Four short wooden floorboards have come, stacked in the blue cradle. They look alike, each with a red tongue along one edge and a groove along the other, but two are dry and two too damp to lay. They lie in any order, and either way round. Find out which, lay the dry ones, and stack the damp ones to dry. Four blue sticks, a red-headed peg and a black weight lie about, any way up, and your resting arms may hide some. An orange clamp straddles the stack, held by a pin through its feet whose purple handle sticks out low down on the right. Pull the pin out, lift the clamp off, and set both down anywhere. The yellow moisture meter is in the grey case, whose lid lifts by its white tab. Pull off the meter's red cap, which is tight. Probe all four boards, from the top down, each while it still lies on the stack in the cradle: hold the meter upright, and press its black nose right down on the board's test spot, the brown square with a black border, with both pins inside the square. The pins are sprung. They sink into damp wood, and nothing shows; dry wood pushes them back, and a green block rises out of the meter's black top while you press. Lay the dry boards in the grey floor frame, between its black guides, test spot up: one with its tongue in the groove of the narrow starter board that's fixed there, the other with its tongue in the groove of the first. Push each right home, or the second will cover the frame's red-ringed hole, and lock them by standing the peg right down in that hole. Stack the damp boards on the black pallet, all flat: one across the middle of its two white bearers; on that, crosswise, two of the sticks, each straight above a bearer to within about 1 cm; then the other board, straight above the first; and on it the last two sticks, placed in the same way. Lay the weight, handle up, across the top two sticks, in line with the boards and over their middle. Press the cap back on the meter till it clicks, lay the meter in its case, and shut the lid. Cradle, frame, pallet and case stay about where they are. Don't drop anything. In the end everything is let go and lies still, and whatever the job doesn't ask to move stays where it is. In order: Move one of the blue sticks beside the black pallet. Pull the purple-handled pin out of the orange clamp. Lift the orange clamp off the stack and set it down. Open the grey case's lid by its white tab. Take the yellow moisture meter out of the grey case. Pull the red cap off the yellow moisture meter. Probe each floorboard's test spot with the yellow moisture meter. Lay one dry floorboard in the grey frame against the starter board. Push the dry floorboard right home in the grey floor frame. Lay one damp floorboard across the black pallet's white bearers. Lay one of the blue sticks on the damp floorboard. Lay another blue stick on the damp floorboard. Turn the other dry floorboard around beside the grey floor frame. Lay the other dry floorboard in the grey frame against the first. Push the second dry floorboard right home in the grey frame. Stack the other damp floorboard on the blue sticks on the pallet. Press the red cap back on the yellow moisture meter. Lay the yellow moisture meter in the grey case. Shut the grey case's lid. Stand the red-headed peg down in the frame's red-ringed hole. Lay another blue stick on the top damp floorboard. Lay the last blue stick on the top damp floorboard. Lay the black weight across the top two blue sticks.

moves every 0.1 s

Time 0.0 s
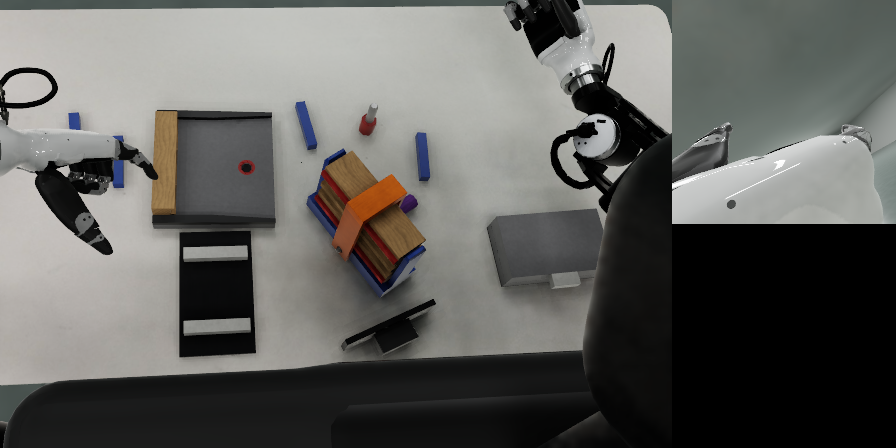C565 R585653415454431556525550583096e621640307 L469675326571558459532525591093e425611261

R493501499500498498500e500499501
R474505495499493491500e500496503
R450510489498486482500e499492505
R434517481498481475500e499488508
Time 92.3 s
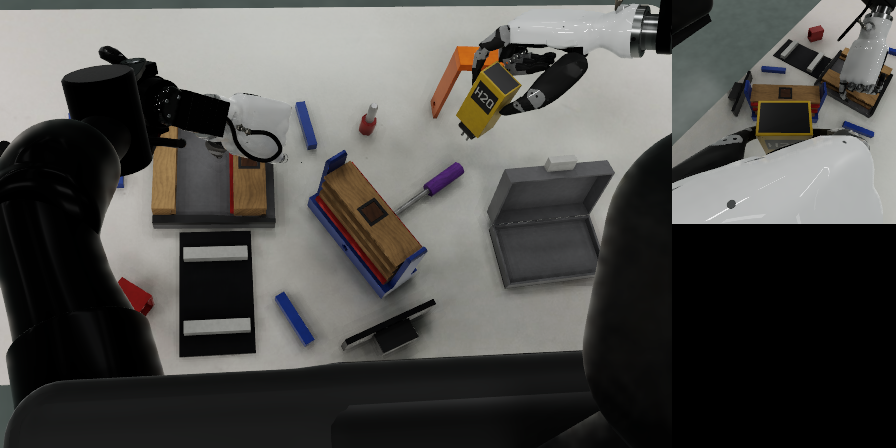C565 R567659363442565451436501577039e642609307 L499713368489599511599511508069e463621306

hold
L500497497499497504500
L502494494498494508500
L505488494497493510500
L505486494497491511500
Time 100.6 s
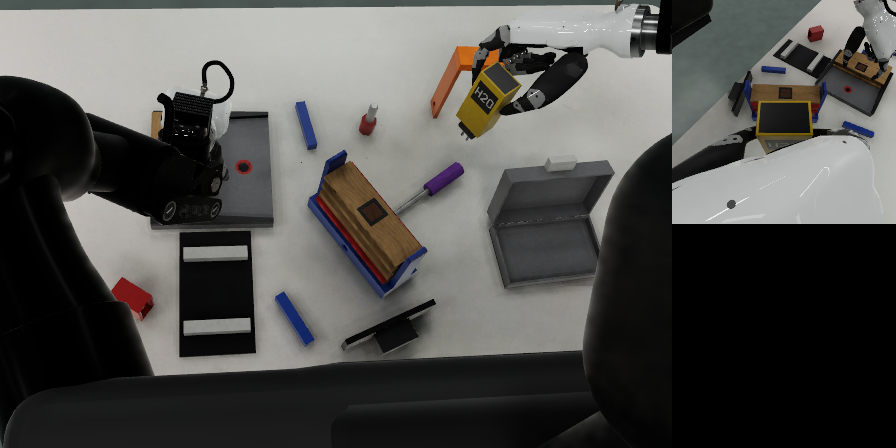C565 R567659363442565451436501577039e642609307 L491704364534594503490500600070e460604305

hold
R495502498500499500490e498500501
R483506493502498499490e496500502
R467510484503498500490e495500504
R456512474502497501490e494500504
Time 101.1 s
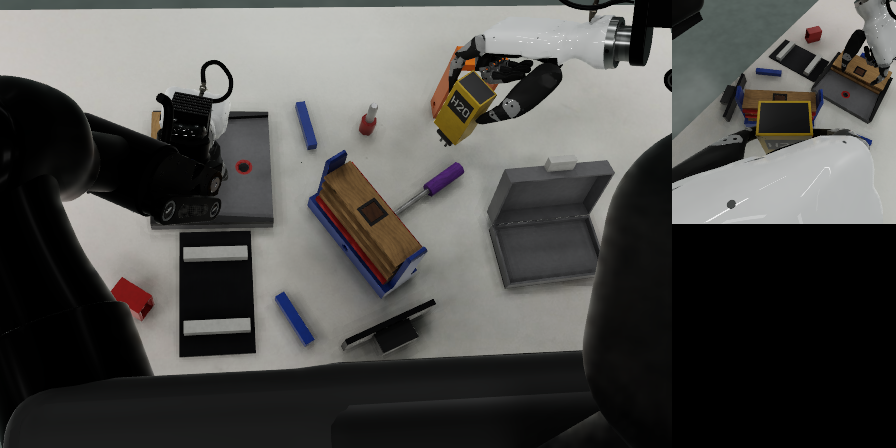C565 R561661361442566452435499576039e641609308 L491704364534594504490500599070e459604305

R454515466e492500505
R456515461499500500490e493499505
R464514459498501500490e494499504
R475512464497501500490e495500503
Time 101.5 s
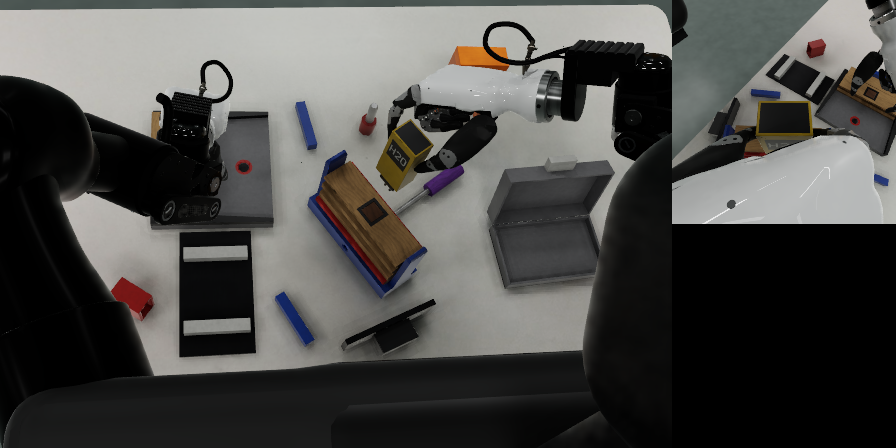C565 R544667347442566452436499577039e638609310 L491704364534594504490500599070e459604304

R486508476e496500502
R494503489e498500501
R498500497
hold
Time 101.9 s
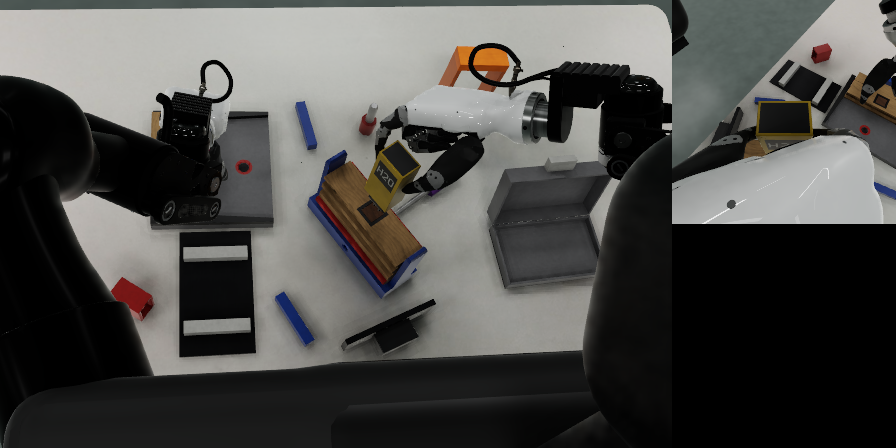C565 R541669341442565451436501577039e638609310 L491704364534594504490500599070e459604304

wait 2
R499507499
R499512499499500500490
R500512499
R500509500
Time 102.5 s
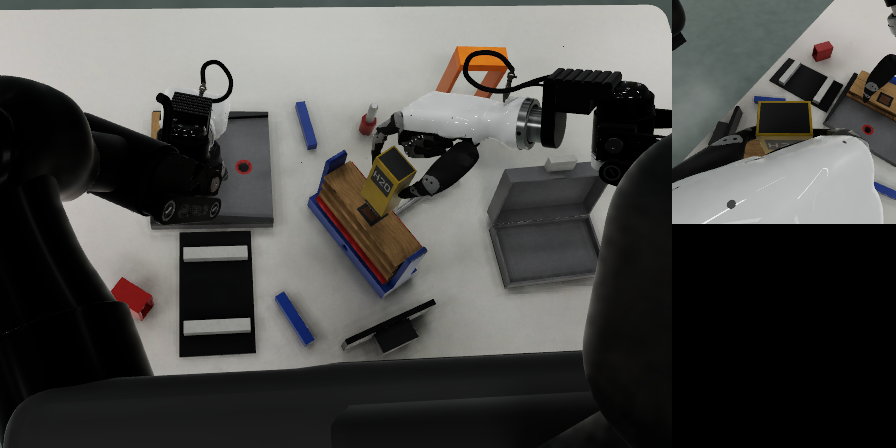C565 R540672341442565451436501577039e637610310 L491704364534594504490500599070e459604304

R500510500
R501510500
R501509500
R501508500
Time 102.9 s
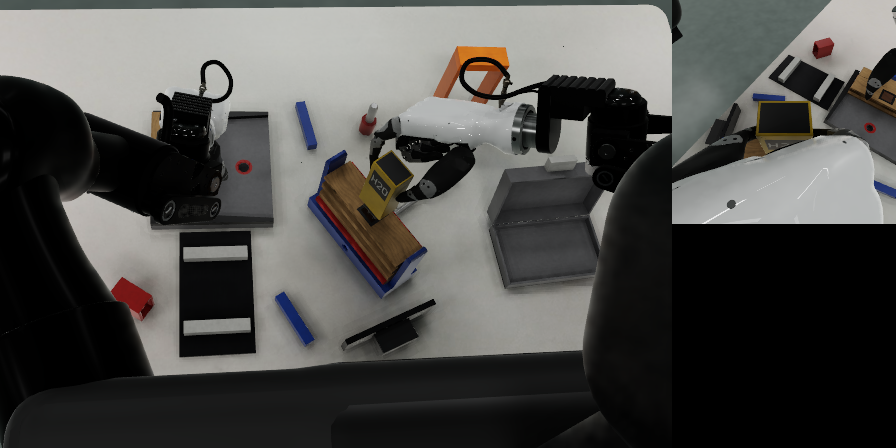C565 R540675341442565451436501577039e636612311 L491704364534594504490500599070e459604304

R501508499
R500508499
R500506500
R501503500
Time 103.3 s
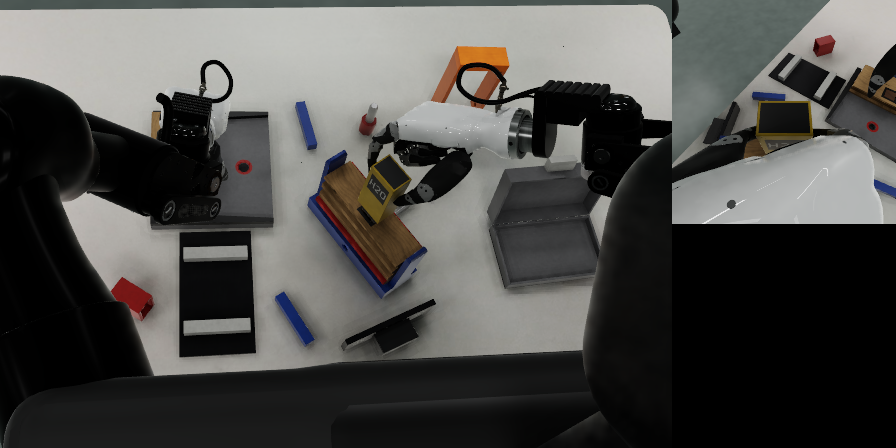C565 R540677341442565451436501577039e636613311 L491704364534594504490500599070e459604304

R501502500
R501502500
R501502500
R501502500
R501502500
R501502500
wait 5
R501496500
R501490500
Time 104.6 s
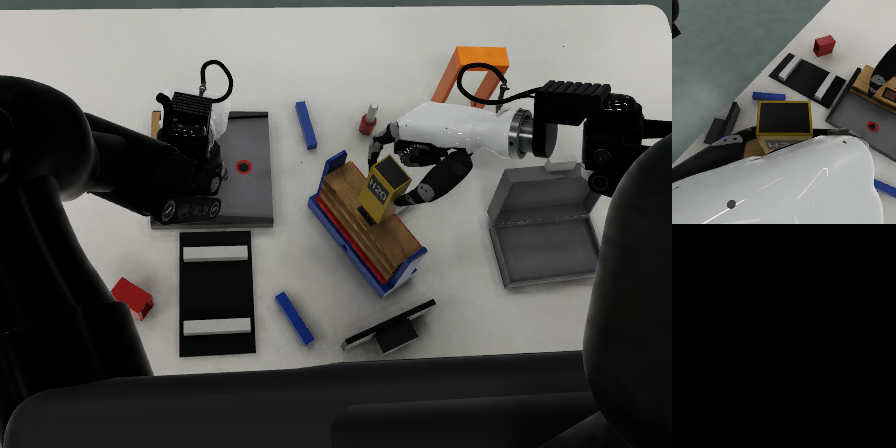C565 R540677340442565450436502577039e636612311 L491704364534594504490500599070e459604304

R505480504
R508471508
R517478516
R524487521
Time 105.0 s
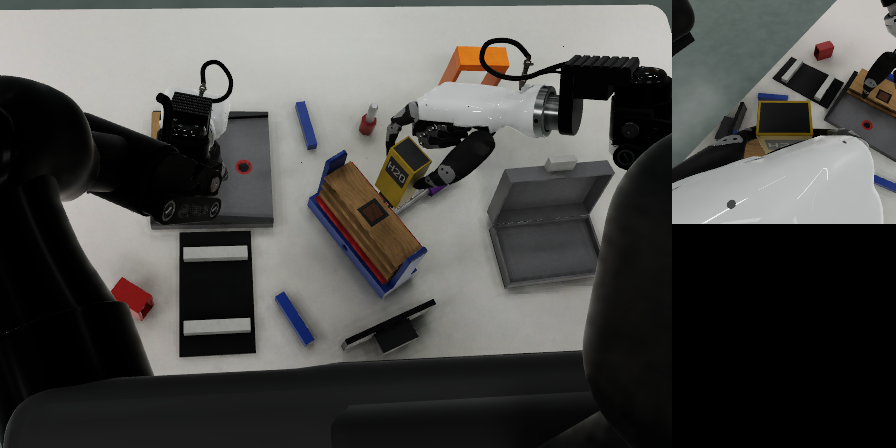C565 R545669344442564450436502577039e639608309 L491704364534594504490500599070e459604304

R528493526
R528493525
R527493524
R525493522
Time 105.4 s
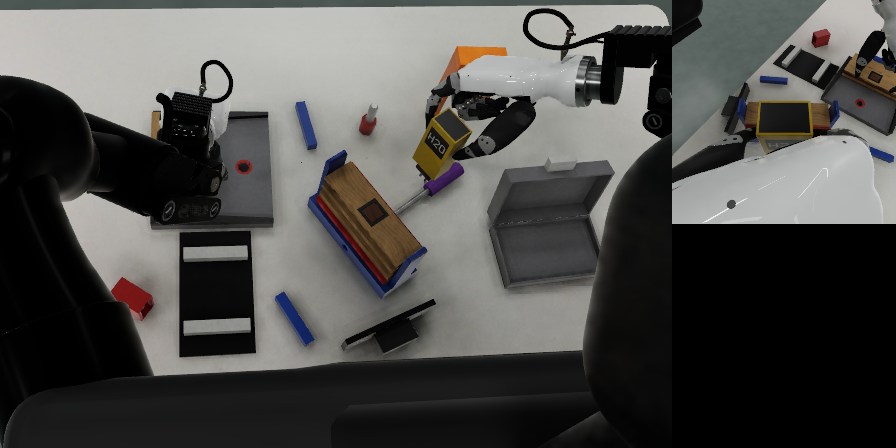C565 R556668352442564450436502577039e641607308 L491704364534594504490500599070e459604304

R517494516
R513494513
R512494511
R511495511
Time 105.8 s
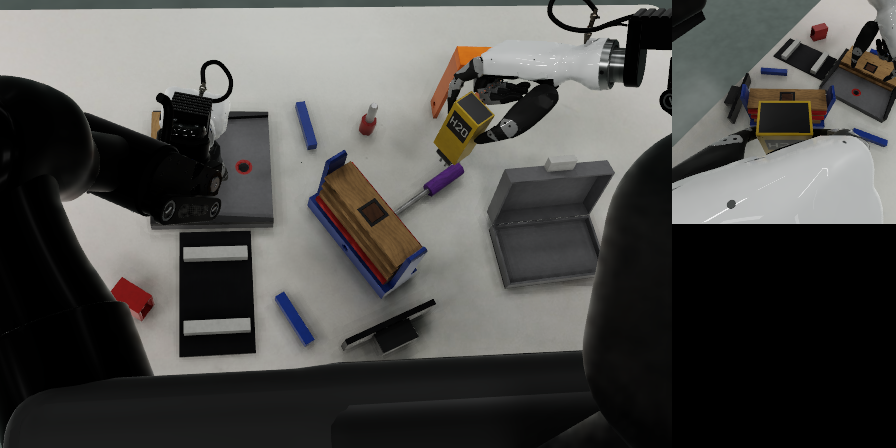C565 R563667358442565450436502577039e641606308 L491704364534594504490500599070e459604304

R509496509
R507496507
R504496505
R503496505
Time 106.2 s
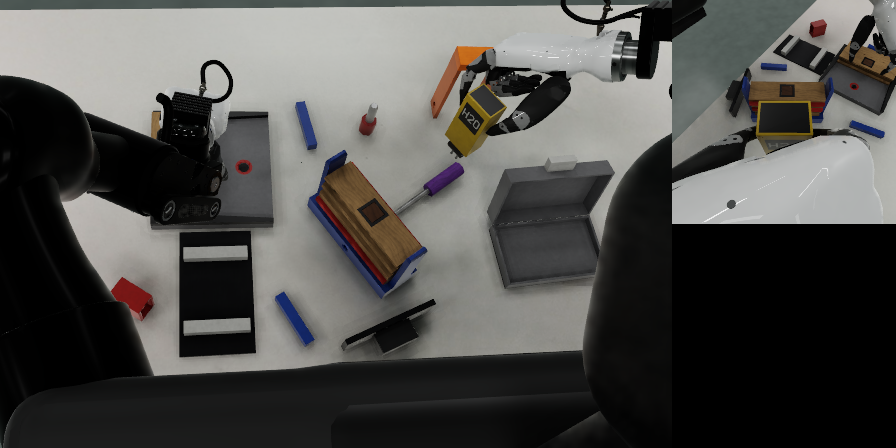C565 R566666360442565451437502577039e641606308 L491704364534594504490500599070e459604304

R503496505
R503496505
R503496504
R501496503
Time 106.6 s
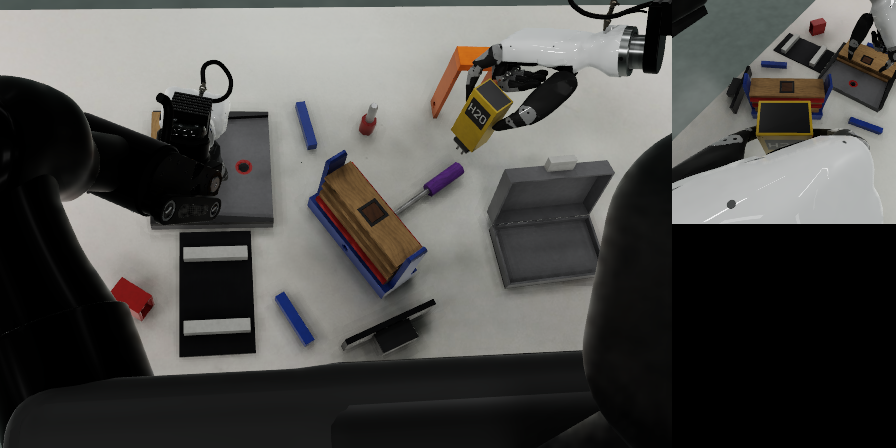C565 R568666362442565451437502577039e641606308 L491704364534594504490500599070e459604304

R500497501
R498497500
R498497500
R498497500
R498497500
R499498500
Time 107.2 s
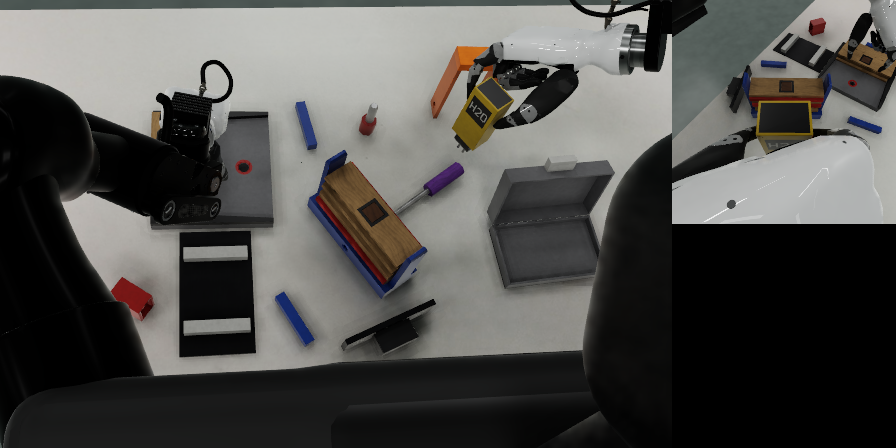C565 R568665362442565451437502577039e641606308 L491704364534594504490500599070e460603305

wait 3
L516495501500507500500e506497502
L557483499500524500500e519488507
L600470488500544501500e535478510
L615465468500556503500e547470509
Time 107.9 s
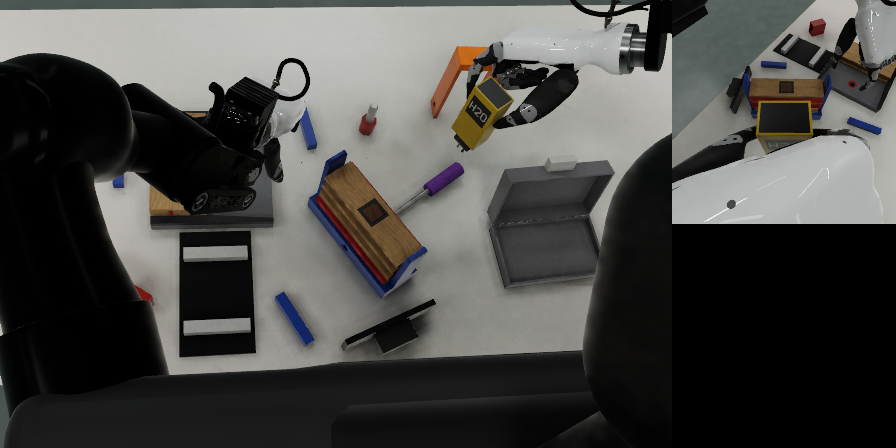C565 R568665362442565451436502577039e641606308 L518696359531594488533501594070e468598307

L599471450498556508500e550468504
L567481447498547512500e545472500
L537489463499530509500e531482498
L514496485500512504500e514492498
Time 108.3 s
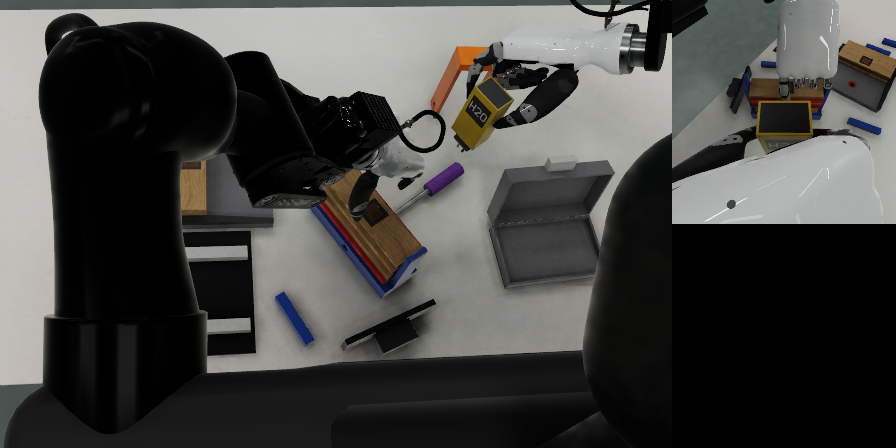C565 R568665362442565451436502577039e641606308 L542690342509596474577510563070e483589307

L503499497
hold
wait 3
L500506499
L500511499
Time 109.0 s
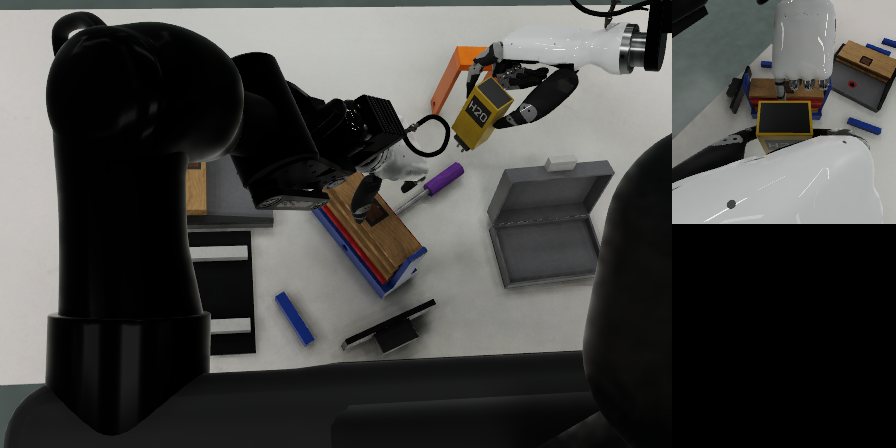C565 R568665362442565451436502577039e641606308 L542690341508596474578510561070e484589307

L500515499
L500516499
L500516499e493519505
L500513499e491518504
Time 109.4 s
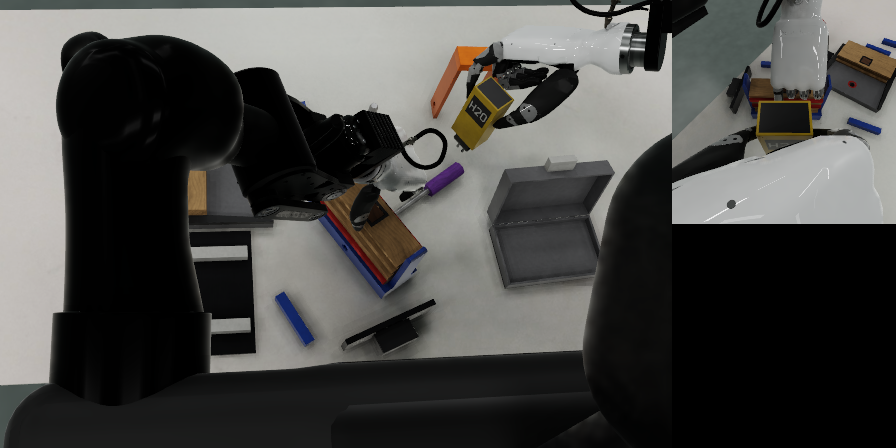C565 R568665362442565451436502577039e641606308 L543696341508596474579510561070e483594309

L497512500
L499506501499498500460
L500502501500499500460
L501500500500500500460
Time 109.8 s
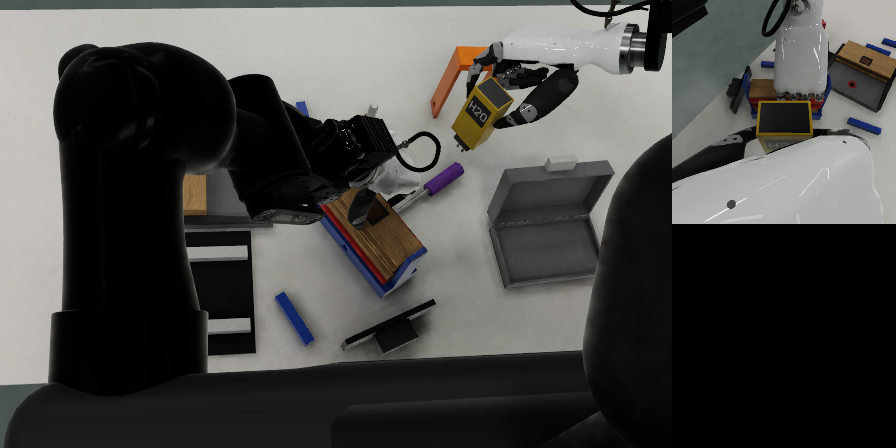C565 R568665362442565451436502577039e641606308 L542698341508596474578511562047e482597309

L501500500500500500460
L501500500500500500460
L501500500500500500460
L500497499
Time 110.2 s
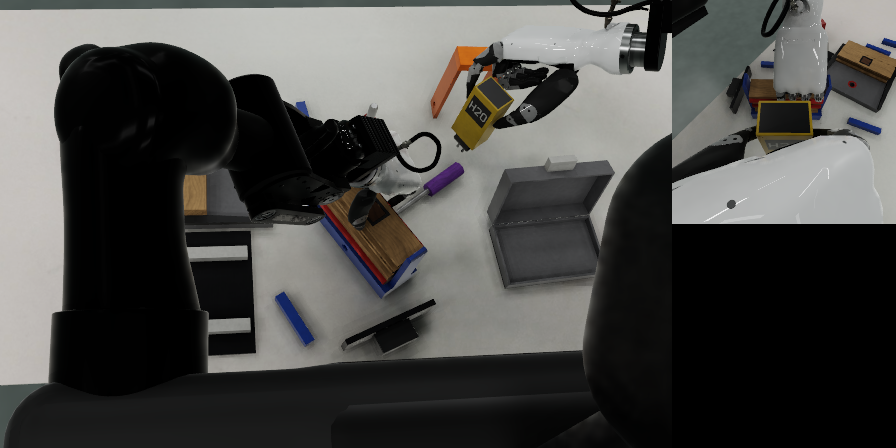C565 R568665362442565451436502577039e641606308 L542698341508596474578511562047e483597309

L500495499
L496495498e488501499
L493496496e484502499
L489500494
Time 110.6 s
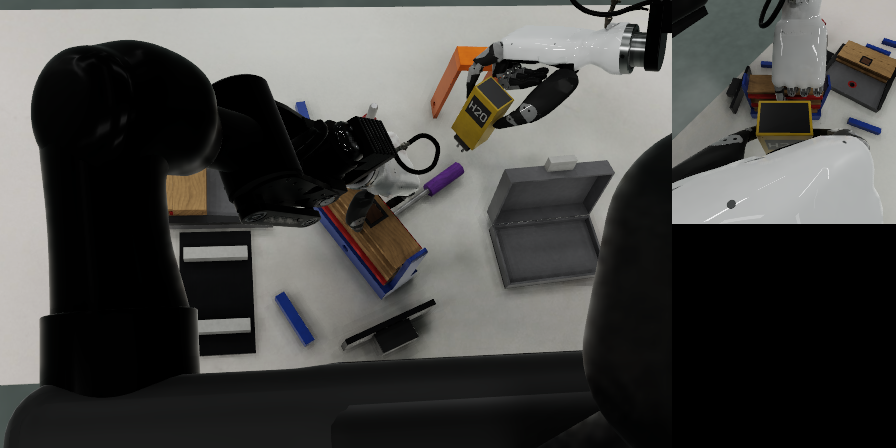C565 R568665362442565451436502577039e641606308 L541697339507596474578511561047e479596309

L491499495
L493499497
L494499497
L494499497
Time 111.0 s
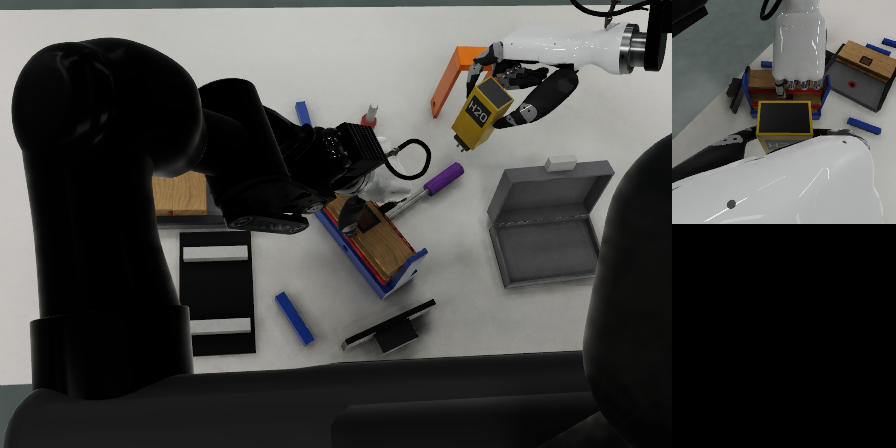C565 R568665362442565451436502577039e641606308 L538697337508596474578511562047e476596308

L494498497
L494499497e490502498
L494499498e490503499
L494500498
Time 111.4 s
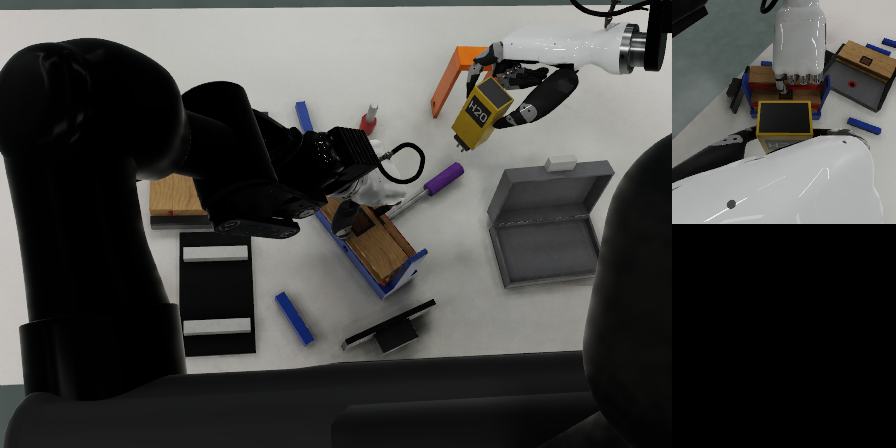C565 R568665362442565451436502577039e641606308 L537696336508596474578511561047e474596308

L495500498
L496500498
L496499499
L496499499
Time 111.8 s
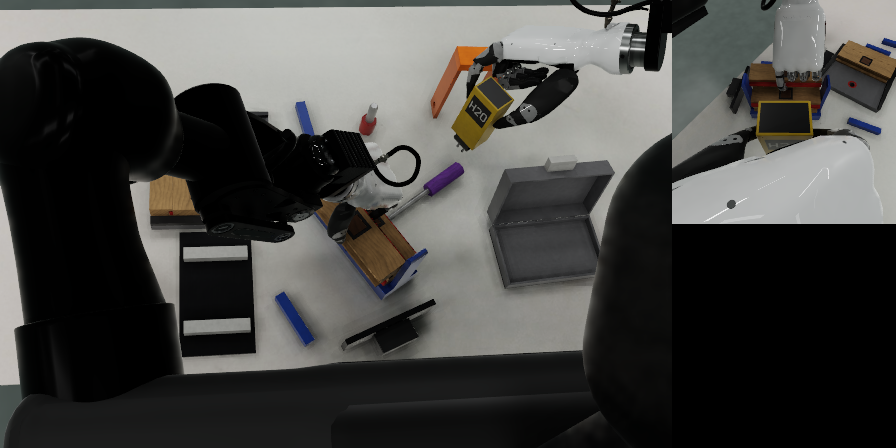C565 R568665362442565451436502577039e641606308 L535696335508596473578511562047e473595308

L495499499
L495499498
L495499499
L496499499
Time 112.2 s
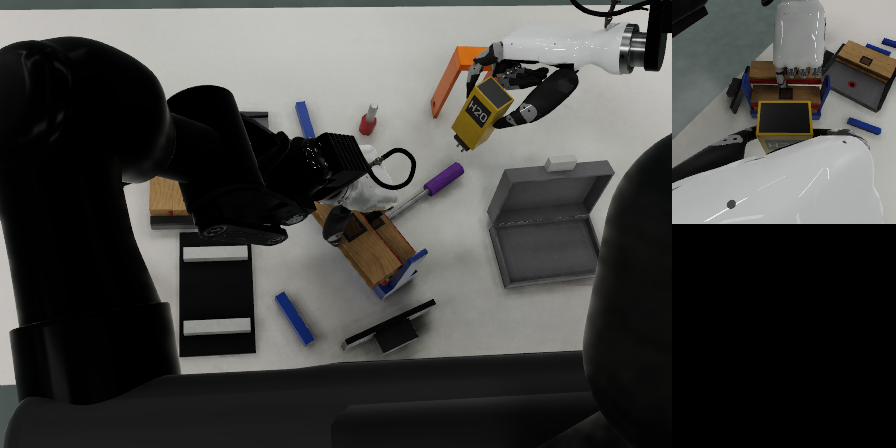C565 R568665362442565451436502577039e641606308 L534696334508596473578511562047e472595307

L496499499
L496499499
L497500500
L498500501
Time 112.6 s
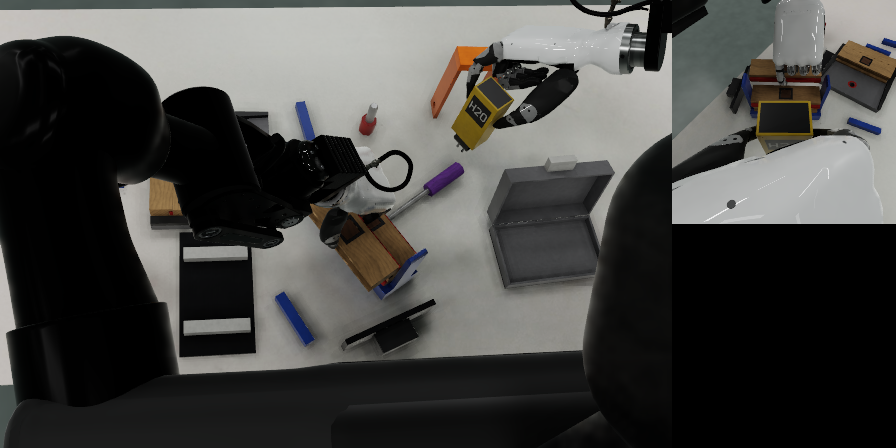C565 R568665362442565451436502577039e641606308 L533696333508596474578511562047e471594307

L498500501
L498500501
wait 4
L497500502501501500490e498500499
L489502504502505499490e493500498
L478506505503510498490e486501496
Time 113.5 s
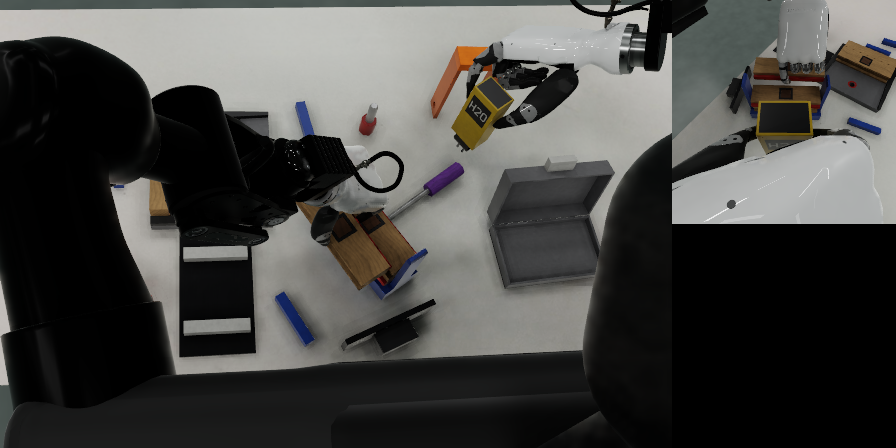C565 R568665362442565451436502577039e641606308 L531696334507597475580509559047e469594306

L466509503504514499490e480503494
L455513494503518501490e476503491
L447516483500520502490e474503490
L442517474497521504490e475503489
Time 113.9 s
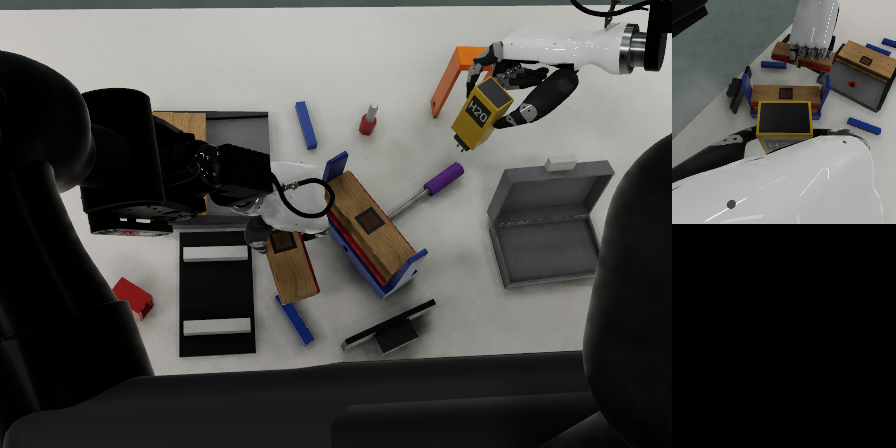C565 R568665362442565451436502577039e641606308 L510703329497597477595510530047e460595303

L443516469496519505490e478502489
L453512470495515504490e483502491
L471507480496509503490e490501494
L488502494499503501490e496500497
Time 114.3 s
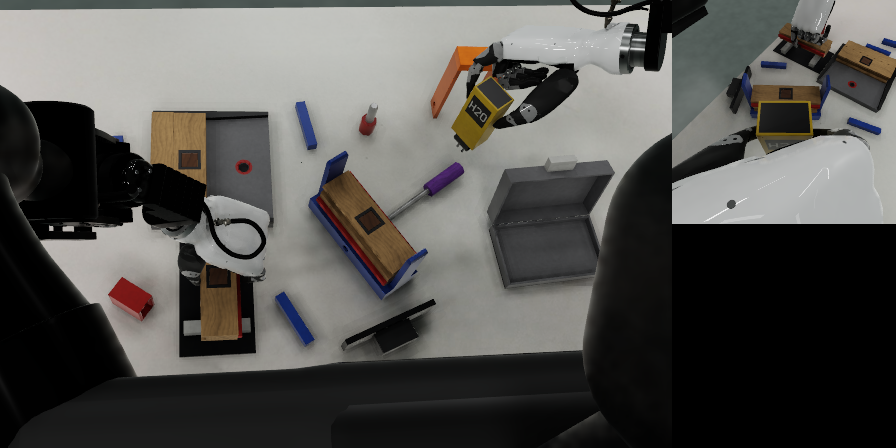C565 R568665362442565451436502577039e641606308 L494707319487596474598516511047e454596300

L498500499
hold
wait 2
L499504500500500498490
L499507500501500496490
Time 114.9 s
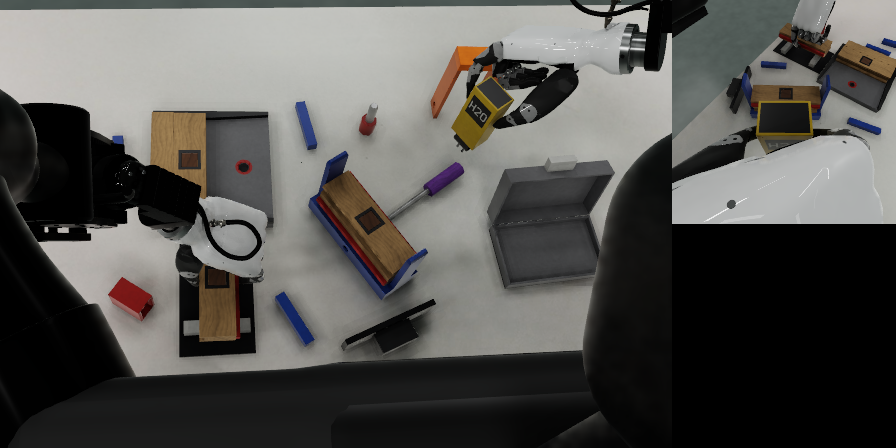C565 R568665362442565451436502577039e641606308 L493708319489596474599514510047e453597300

L498510500501499496490
L499511500e488517495
L500509500500500498490e488515494
L496508497
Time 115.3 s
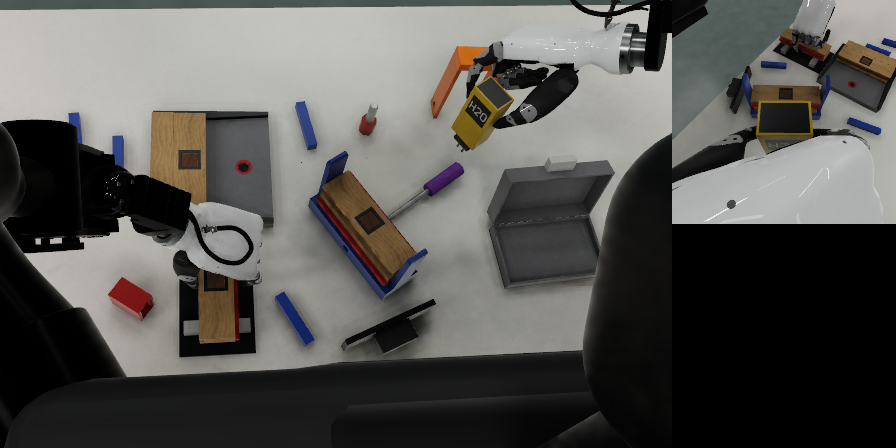C565 R568665362442565451436502577039e641606308 L493711319493597475599510510047e450602298

L499505498
L501502500500500500533
L501500501500500500533
L501500501500500500522e497503498
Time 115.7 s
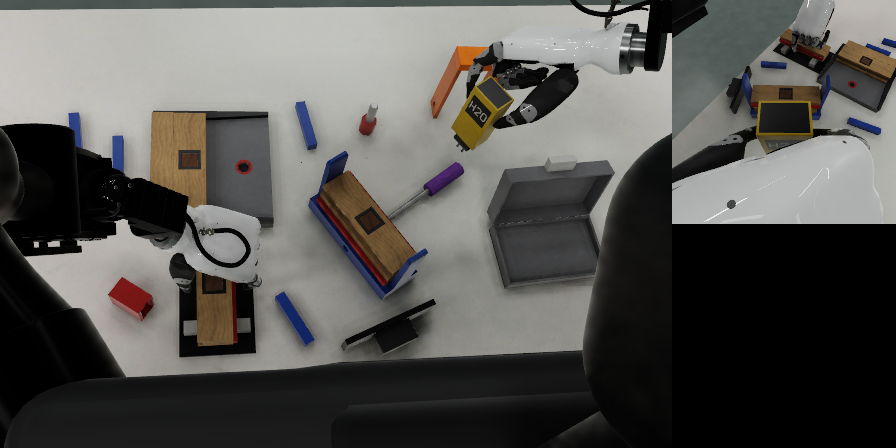C565 R568665362442565451436502577039e641606308 L492712319493596475599510510066e449603298

L502500500500500500506e497503498
L499501499
hold
hold
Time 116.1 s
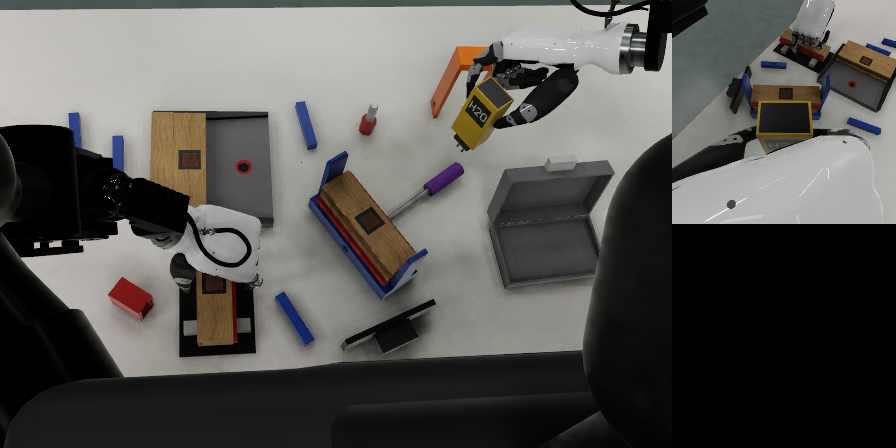C565 R568665362442565451436502577039e641606308 L493712319493596475599510510069e448603298

L501495500
L500491500
L500487501
L500485502
